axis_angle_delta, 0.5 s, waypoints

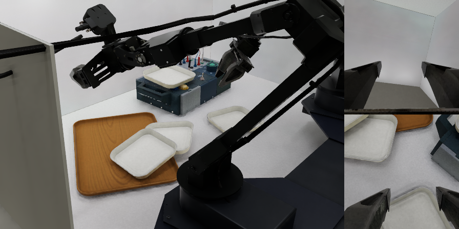R 277 -106 172, 46 39 -79, 72 -70 7, 54. L 340 314 302, 92 4 -38, -12 98 -18, 68. Camera -327 742 604, 61 -64 -48, -72 -69 0

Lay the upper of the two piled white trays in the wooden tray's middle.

right position: -1.9 9.2 -2.0; rotation: -0.48 0.02 0.88 39.8; gripper: 4.3
left position: -3.3 6.3 10.2; rotation: 0.12 -0.81 0.58 19.8
